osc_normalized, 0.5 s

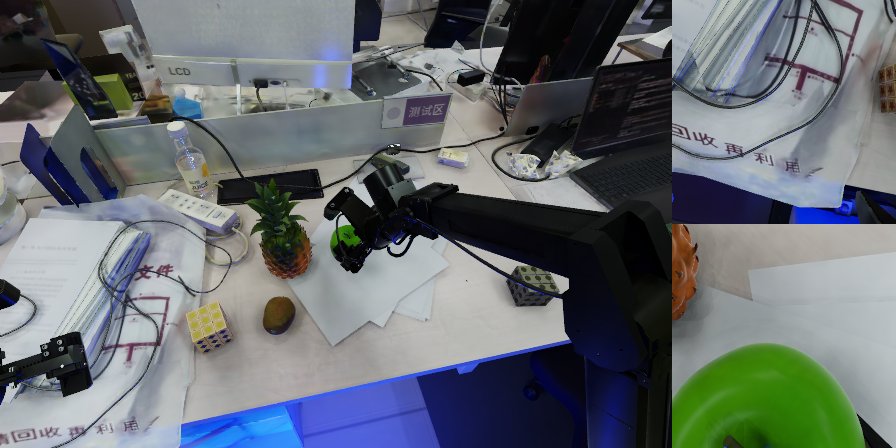R 482 -83 43, 40 39 -83, 68 -73 -1, 76. L 256 345 185, 41 8 -91, 18 -98 0, 87. Camera 75 25 603, 64 -12 -76, -19 -98 0

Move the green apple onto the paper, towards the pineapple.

[-0.001, 0.000, 0.000, 0.000, 0.000, 0.000, -0.46, 0.000, 0.000, 0.000, 0.000, 0.000, 0.000, -1.00]
